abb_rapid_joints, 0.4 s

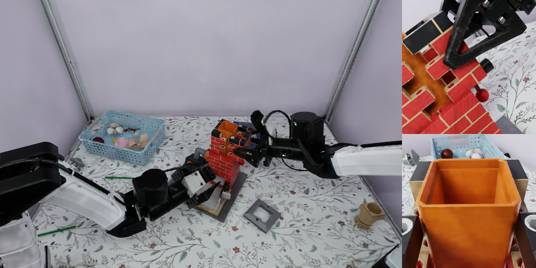R joints 30 91 47 26 -31 -9, 342 -99 201, 45 85 -27, 89 -46 0, 74. L joints -63 102 36 61 -12 30, 244 3 176, 63 -77 -7, -68 -51 -53, 61. Camera -184 17 678, 77 1 -64, 1 -100 -1
T_ROB_R: MoveAbsJ [29.8,91.2,46.7,25.7,-31.4,-9.5], vmax, fine, tool0;
T_ROB_R: g_MoveTo 74.0;
T_ROB_L: MoveAbsJ [-62.7,101.7,35.8,61.4,-11.8,30.5], vmax, fine, tool0;
T_ROB_L: g_MoveTo 61.5;

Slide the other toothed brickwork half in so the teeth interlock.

T_ROB_R: MoveAbsJ [30.6,92.4,47.1,27.5,-30.4,-8.6], vmax, fine, tool0;
T_ROB_R: g_MoveTo 61.2;
T_ROB_L: g_MoveTo 62.3;
